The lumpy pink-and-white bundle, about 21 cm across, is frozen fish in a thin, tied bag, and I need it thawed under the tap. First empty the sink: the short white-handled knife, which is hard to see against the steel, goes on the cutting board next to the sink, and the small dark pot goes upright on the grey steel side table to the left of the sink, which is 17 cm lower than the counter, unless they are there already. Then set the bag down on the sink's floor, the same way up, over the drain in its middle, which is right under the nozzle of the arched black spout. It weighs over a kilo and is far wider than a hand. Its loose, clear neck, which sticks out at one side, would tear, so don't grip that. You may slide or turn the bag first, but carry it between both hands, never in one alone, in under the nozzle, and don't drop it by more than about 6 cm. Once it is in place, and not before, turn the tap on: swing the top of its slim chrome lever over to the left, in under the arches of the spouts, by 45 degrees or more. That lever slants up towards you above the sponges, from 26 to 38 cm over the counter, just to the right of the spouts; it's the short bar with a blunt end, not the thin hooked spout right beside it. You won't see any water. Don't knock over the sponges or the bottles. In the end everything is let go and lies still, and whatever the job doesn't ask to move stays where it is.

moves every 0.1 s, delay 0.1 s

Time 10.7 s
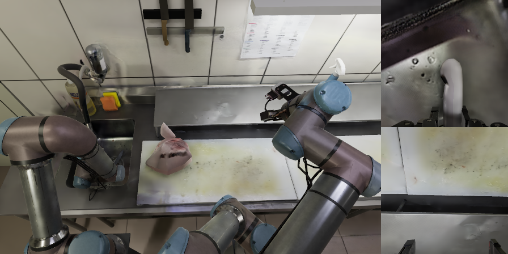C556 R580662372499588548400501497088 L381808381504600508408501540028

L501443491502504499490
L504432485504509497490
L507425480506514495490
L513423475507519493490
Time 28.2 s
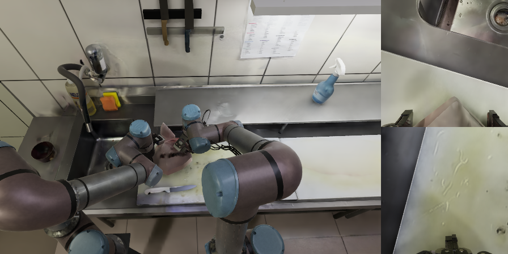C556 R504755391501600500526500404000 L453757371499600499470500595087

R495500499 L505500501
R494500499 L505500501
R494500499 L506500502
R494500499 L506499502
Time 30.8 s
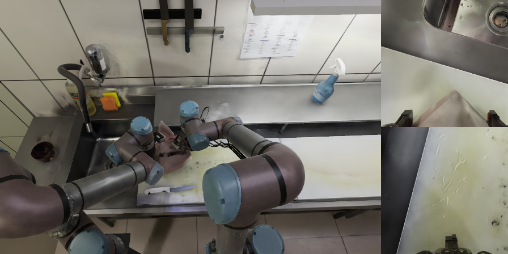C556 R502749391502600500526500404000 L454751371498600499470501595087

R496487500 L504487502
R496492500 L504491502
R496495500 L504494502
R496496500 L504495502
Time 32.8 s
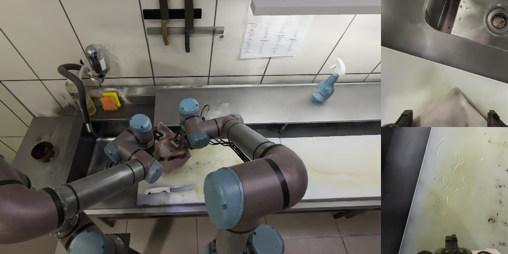C556 R502746390502600500526500404000 L454747371499600499470501595087

R497497500 L504498501
R497498500 L504498501
R497498500 L504498501
R497498500 L503498501
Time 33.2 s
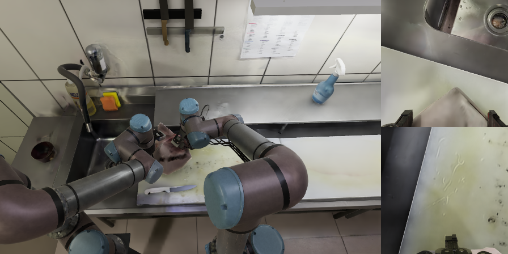C556 R502746390501600500526500404000 L454747371499600499470501595087

R497498500 L503498501
R497498500 L503498501
R497498500 L503498501
R497504500 L503504501
R497510500 L503510501
R497511500 L503512501
R497516500 L503517501
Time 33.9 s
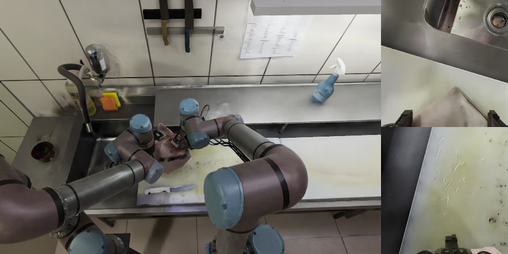C556 R502747391501600500526500404000 L454748371499600499470500595088

R497519499 L503519501
R497517499 L503516501
R498515500 L502515501
R499513500 L500514499
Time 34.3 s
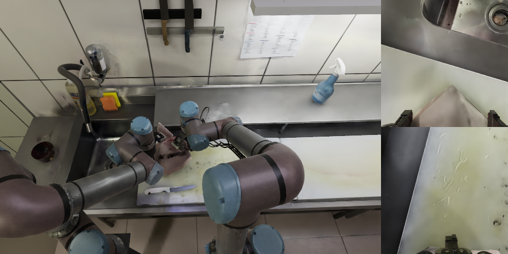C556 R502751391501600500526500404000 L455752371499600500470500595088

R502510501 L497511498
R505507502 L494509496
R509499504 L485500493
R514491505 L478493491
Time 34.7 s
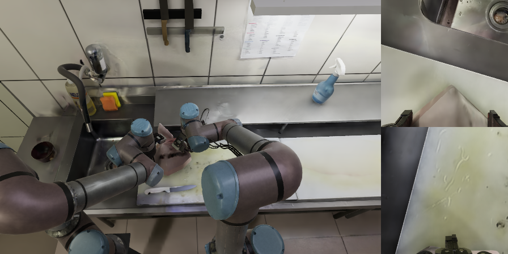C556 R502753391501600500527500404000 L454754371500600500470500595088

R514479502 L479480493
R513469499 L482471496500501500500
R512463493499504502540 L487464504500506500500
R513460487499508503540 L491459511500512500500
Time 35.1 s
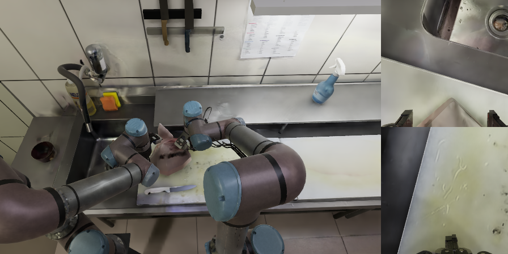C556 R505750391501600500526500404000 L449751370499600499471500596087

R512462482498513505540 L494460518500518499460
R511465479498517506540 L495463523500523499460
R507471476499520506540 L496467525500526499460
R504475475499521506535 L497471527500527500490
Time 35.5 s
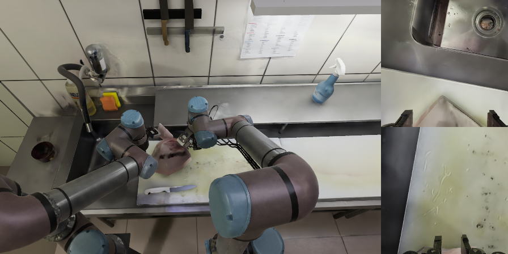C556 R508741387497600499518499402033 L448742373500600499483501599082

R500480477500520506521 L498477525500526500460
R498483480500519505521 L498482522500523500460
R497486482500517505515 L498485520500520500460
R497489486500513504505 L498489515500516500460
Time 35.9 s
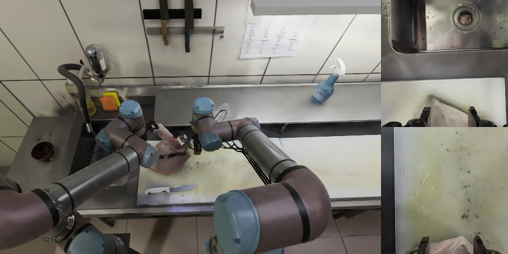C556 R509736382492600499501499400059 L447736379500600499505501600044

R495489485500515504500 L499488517500518500460
R494487484501517505500 L499487519500521500473
R492486482501519505500 L499486521500523500488
R491485481502521506500 L499485523500525500493
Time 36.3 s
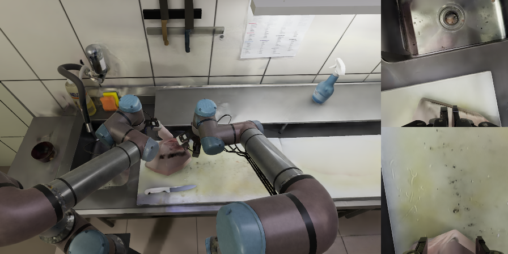C556 R508734378489599500488499401061 L447733383500600499520501598005

R492486483502520505500 L499486521500523500500
R492487484502518505500 L499488519500520500500
R494490489502513503500 L499491514500514500500
R496493493501508502500 L499495509500509500500
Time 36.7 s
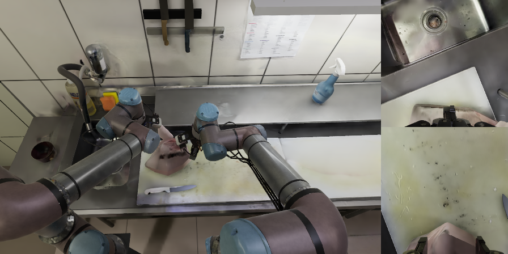C556 R506730374485599504472500404061 L447729388500600499539501592000

R498496496501504501500 L499497505500505500500
R499497498 L500499502
R499498499
hold
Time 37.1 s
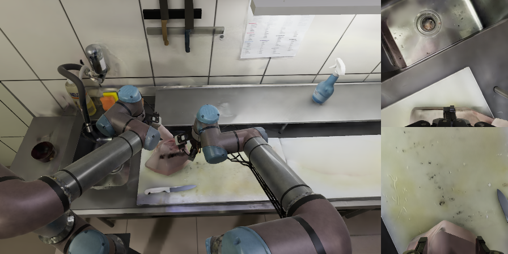C556 R505729373484599505467500406061 L446728390500600499544501590000

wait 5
R500506501 L500506500
R501512503500499500500 L500511499500498500500
R501518504500498500500 L501517499
R501522504499497500500 L501521498500497500500
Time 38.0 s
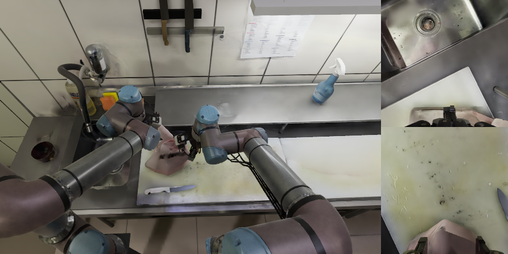C556 R505730373484599506467500405061 L447729390500600499544501590000

R501524505499497500500 L501523498
R501525505499497500500 L501524498500497500500
R501523505 L501522498
R501523504 L501523498
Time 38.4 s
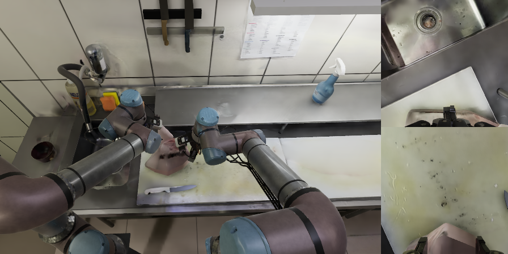C556 R505735374484599505470500405061 L447734390500600500542500591000

R500523502 L501523498
R500524501 L501524498
R499525501 L501524498
R499524501 L501524499
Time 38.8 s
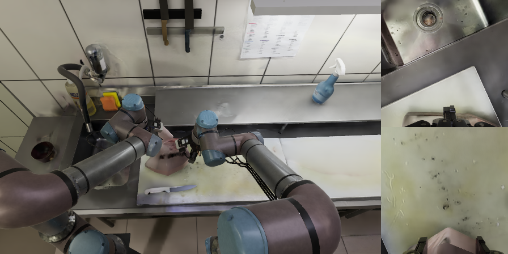C556 R505740375484599505471500404061 L447740390500600500541500591000

R499523500 L501523499
R499521500 L501521499
R499520500 L501519499
R499516500 L501516499
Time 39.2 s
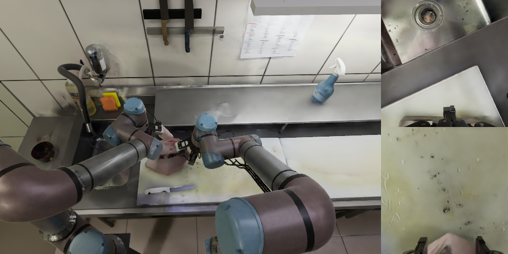C556 R505746375484599505471500404061 L447745389500600500541500591000

R499515500 L501514499
R498513500 L502513498
R497512500 L502512498
R497512501 L503511498
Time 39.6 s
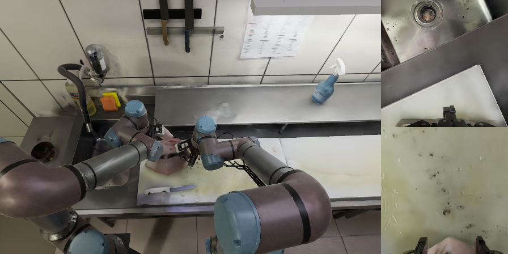C556 R504749375484599505471500404061 L448748389500600500541500591000

R497511501 L503510498
R498510501 L503509498
R498509500 L502509499
R498508500 L502508499
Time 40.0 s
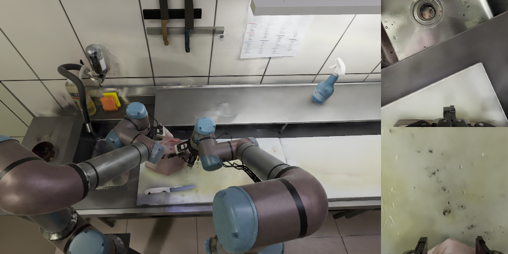C556 R504751375484599505471500404061 L449751389500600500541500591000

R498507500 L501507499
R498506500 L502505498
R498505501 L503504498
R497504501 L503503498
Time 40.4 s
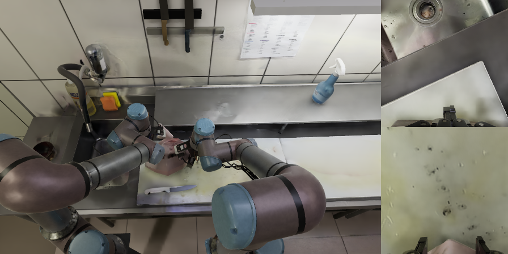C556 R503753375484599505471500404061 L449752389500600500541500591000

R497504501 L503503498
R497503501 L503503498
R497502502 L503503498
R497502502 L503502498
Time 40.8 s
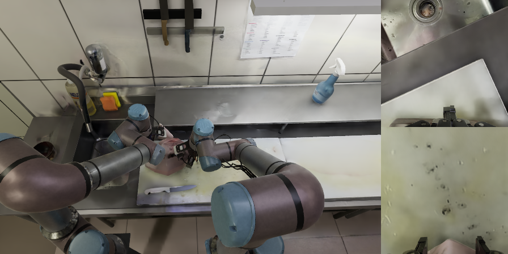C556 R502754375484599505471500404061 L450753389500600500541500591000

R497502502 L503502498
R497501502 L503502498
R497501502 L503501498
R497501502 L503501498
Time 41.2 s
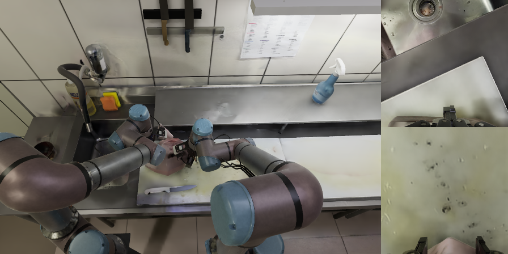C556 R502754376484599505471500404061 L451753388500600500541500591000

R496501502 L503501498
R496501502 L503501497
R497501502 L502501498
R497500502 L502501498
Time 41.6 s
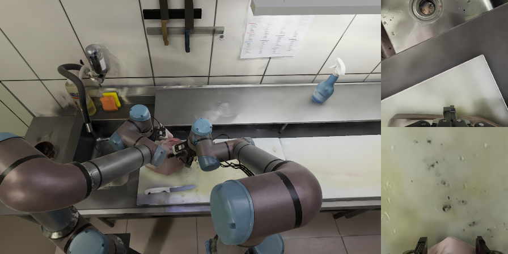C556 R501754376484599505470500404062 L451753388500600500541500591000

R498500502 L502500498
R498500502 L502500498
R498500501 L501500498
R498500501 L501500498
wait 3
R498500501 L502500498
R497500502 L503500498
R496499502 L504499498
R495498502 L505498498
R495495502 L505496498
R495493502 L505493498
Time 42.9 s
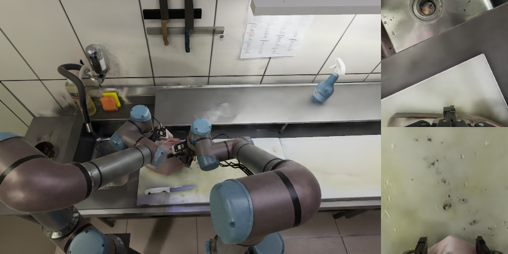C556 R501754376484599504470500404062 L452753388499600500540501591000

R496488502 L505488498
R496483502 L505484499
R496477502 L505479499
R497474502 L504475499
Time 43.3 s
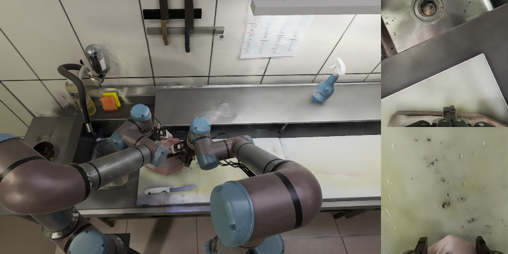C556 R500753376485599504470499404062 L452751387499600499540501591000

R497474502 L504474499
R498475501 L503476499
R499482501 L501482500
R500488500 L500488500
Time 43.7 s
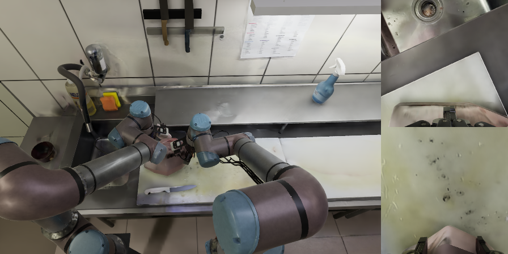C556 R499746376484599505471500404062 L453746387500600499541501591000

R500493501 L500493500
R500496501 L500496500
L500497500
L500498500
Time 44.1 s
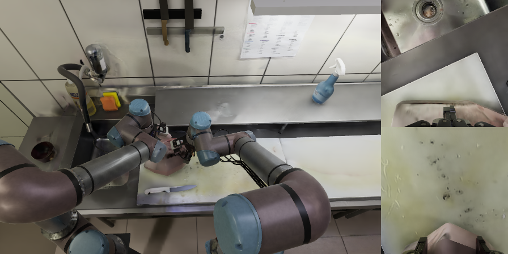C556 R499744376484599505471500404061 L453744387500600499541501591000

hold
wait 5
R502502499500499500500 L495503501500499500500
R504504499500498500500 L490506502500498500500
R507506499500497500500 L485508503
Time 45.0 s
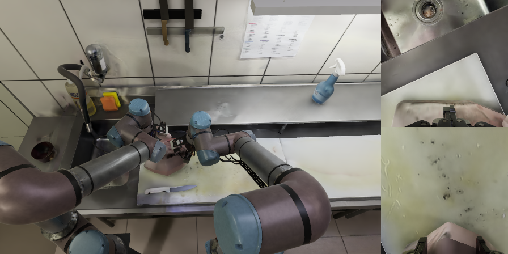C556 R499744377484599505471500404061 L453743387500600500541500591000

R508507499500497500500 L481511503500497500500
R507506499 L483511502
R506510499 L487514501
R504514499 L491516500
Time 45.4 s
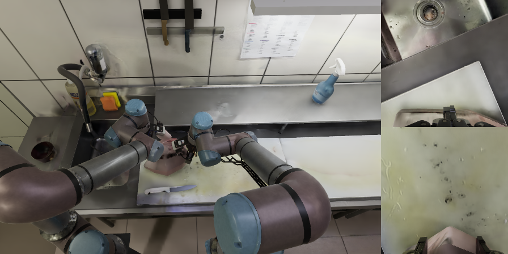C556 R501745377484599504473500404061 L449745388500600500539500592000

R503517499 L495518500
R503518499 L496519500
R502518499 L498518500
R502516499 L498517500
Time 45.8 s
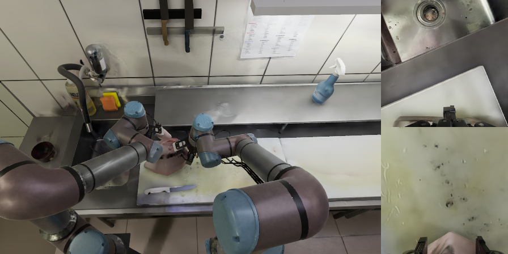C556 R502748377484599505473500404061 L447748388500600500538500593000

R500515499 L499515499
R499514499 L500514499
R499513499 L501513498
R498512499 L502512498
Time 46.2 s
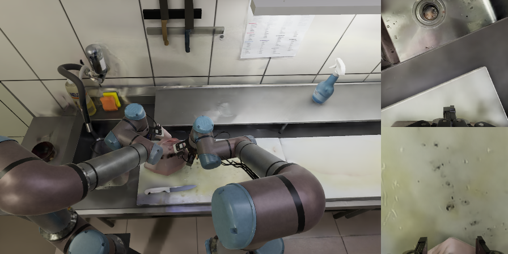C556 R502752377484599505473500404061 L447752389500600500538500593000

R498511499 L502511498
R498510499 L502510498
R498509499 L502510499
R498508499 L501508499
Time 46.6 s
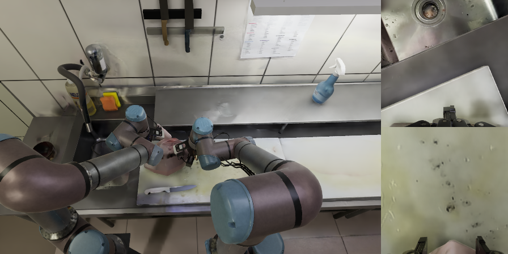C556 R502754377484599505473500404061 L447754388500600500538500593000

R498507499 L502507498
R497506500 L503506498
R497505500 L503505498
R496504500 L504505498
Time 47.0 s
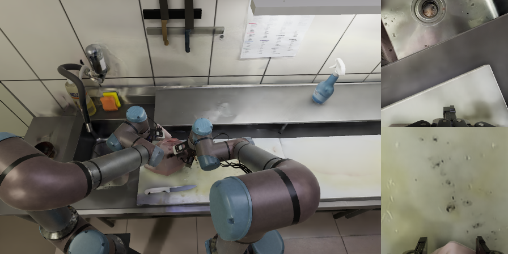C556 R501755377484599504473500404061 L448755388500600500538500593000

R496503500 L504504498
R496503501 L504504498
R497502501 L503503498
R496502501 L503503498
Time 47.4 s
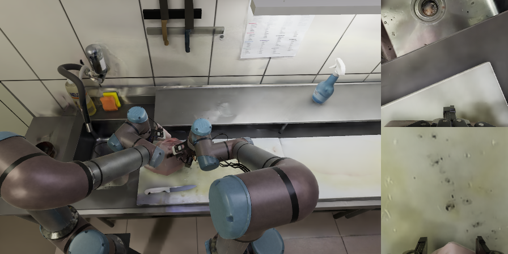C556 R500756377484599504473500404061 L449756388500600500538500593000

R496501501 L503503497
R496501501 L503503497
R495501501 L504502497
R495501502 L504502497
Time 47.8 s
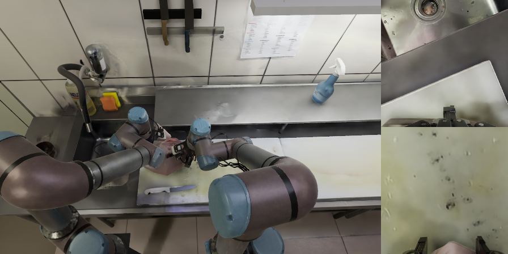C556 R500756377484599504473500404061 L449756388500600500538500593000

R495501502 L505502496
R495501502 L505502496
R495500501 L504502497
R496500501 L504502497
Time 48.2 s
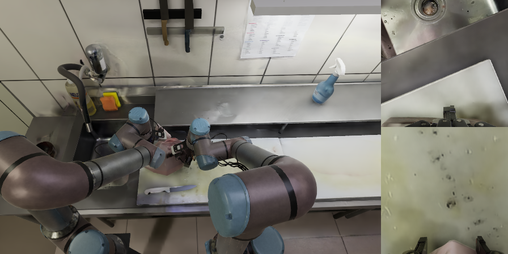C556 R500756378484599504473500404062 L450756388500600500538500593000

R500500500 L500500500
hold
R504498498 L496499502
R508496496 L495499502
R508495495 L495499503
R507496496 L496500503
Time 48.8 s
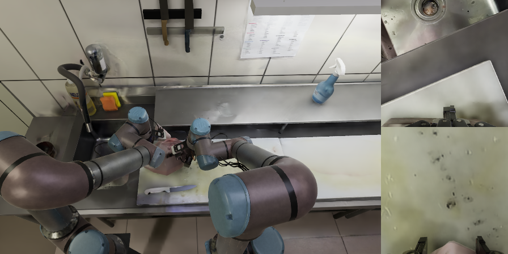C556 R500756377484599504473500404062 L449756388500600500538500593000

R505498496 L497500501
R503499497
R502500498
hold
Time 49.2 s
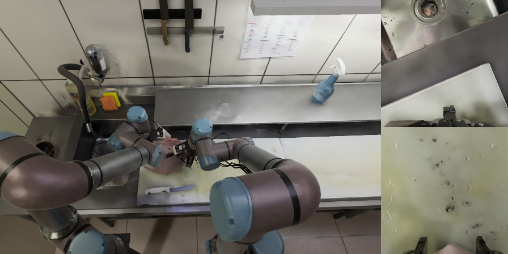C556 R501755377484599504473500404061 L448756388500600500538500593000

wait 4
R499502501 L500502500501499501500
R499503501 L500502500
R499504501 L499503499
R499505501500500499500 L499503499
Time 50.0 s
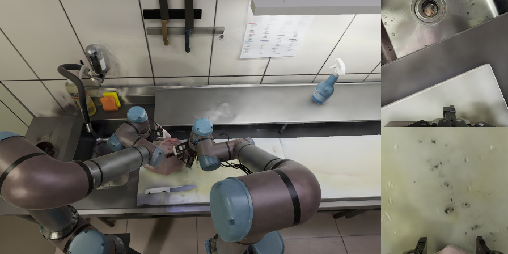C556 R502755376484599504473500404061 L448756388500600500537500593000

R498504501 L500503499
R497503501 L501502499
R496502501 L502501499
R496500502 L502501499
